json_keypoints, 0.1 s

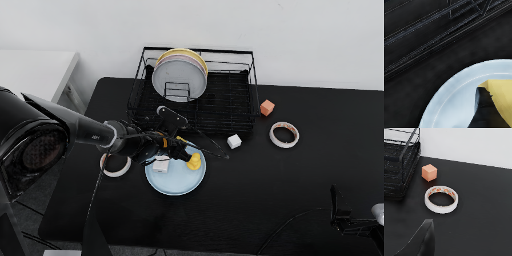R 172 -298 233, 95 -1 -30, 3 -99 14, 100. L 353 79 74, 47 -33 -82, -57 -82 0, 30. Camera 12 26 671, 56 2 -83, 4 -100 0
{"right": {"points": [57.7, -296.3, 269.0, 170.2, -238.5, 224.4, 174.1, -356.8, 241.3]}, "left": {"points": [296.9, 118.9, 172.4, 339.1, 58.6, 74.3, 367.8, 100.0, 74.1]}}

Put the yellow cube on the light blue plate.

{"right": {"points": [57.8, -296.3, 269.1, 170.2, -238.6, 224.4, 174.1, -356.9, 241.4]}, "left": {"points": [294.2, 124.8, 142.3, 344.7, 77.1, 43.9, 356.2, 93.6, 43.9]}}
